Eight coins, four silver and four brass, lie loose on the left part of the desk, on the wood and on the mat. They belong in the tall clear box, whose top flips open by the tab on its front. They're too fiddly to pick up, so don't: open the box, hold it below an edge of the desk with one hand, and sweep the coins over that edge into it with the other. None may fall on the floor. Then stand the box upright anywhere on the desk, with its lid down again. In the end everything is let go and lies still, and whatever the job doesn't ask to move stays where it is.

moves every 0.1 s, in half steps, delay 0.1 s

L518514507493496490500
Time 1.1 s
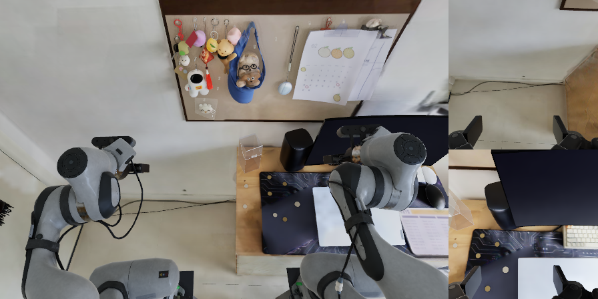C556 R593698370500588547600498502090e576653220 L411700363500589546600499501090e429654214

L538528516489494481500
L561542525482490469500
L575552532477488462500
L564540531480490470500
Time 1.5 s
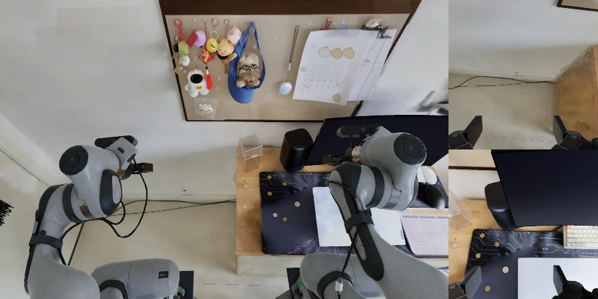C556 R593698370500588547600498502090e576653220 L417706364509591541599487506090e428650218

L564536535479490468500
L566532541480488465500
L553522536484490470500
L558526538482488469500
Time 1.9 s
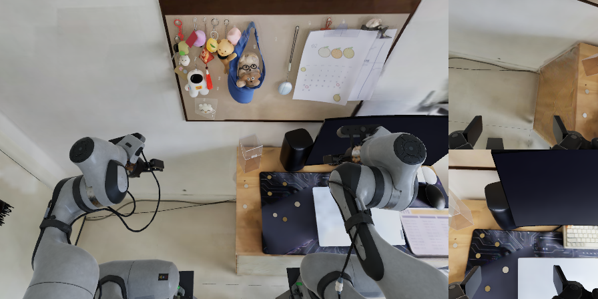C556 R593698370500588547600498502090e576653220 L427713368521592533596473513090e424643226

L568530540480484465500
L555522535485486472500
L561526539483484471500
L568528540481482467500
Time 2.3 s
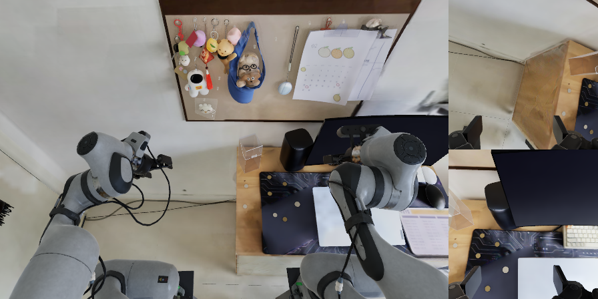C556 R593698370500588547600498502090e576653220 L435718371533591527589461522090e421637235

L555518535484486474500
L558524538483484472500
L564526542480480470500
L574532544478476464500
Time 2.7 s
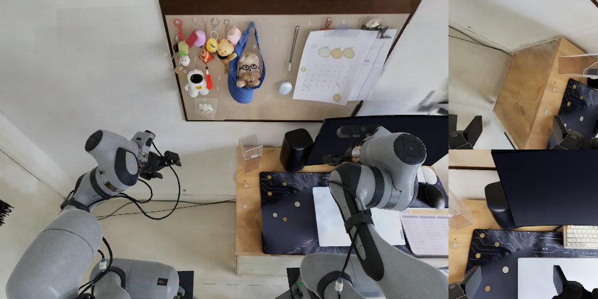C556 R593698370500588547600498502090e576653220 L444722374545587522580450533090e419633244

L577536547475474463500
L578538548472472462500
L576538549471472465500
L572538549471470465500
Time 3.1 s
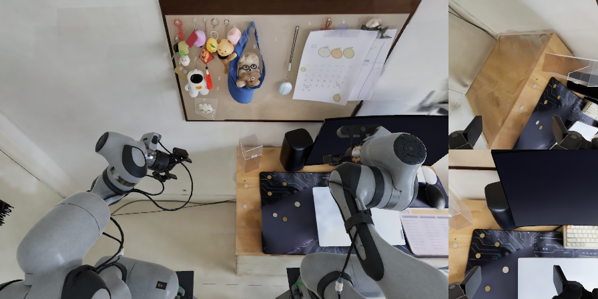C556 R593698370500588547600498502090e576653220 L456728379559579518563441550090e417629256

L570538550472470466500
L568536549472470466500
L566536550473468468500
L564534550471468469500
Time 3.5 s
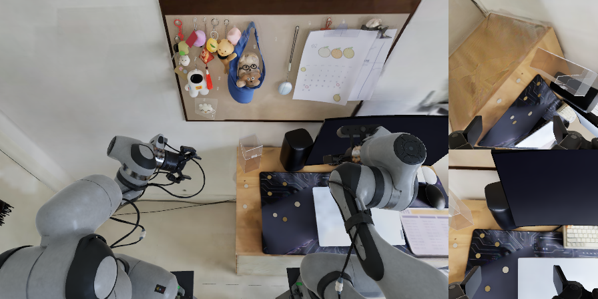C556 R593698370500588547600498502090e576653220 L467734384570569517543439567090e419627269

L563534549472466471500
L559534548472466471500
L558536547472466471500
L553536546470466472500
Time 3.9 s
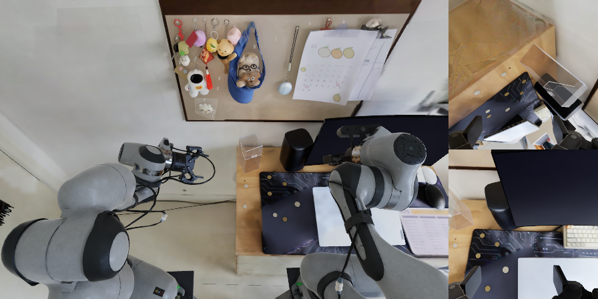C556 R593698370500588547600498502090e576653220 L476739389577560521521444581090e422626280

L553534545470466472500
L551532545470466472500
L550532544471466469500
L547532543472466471500
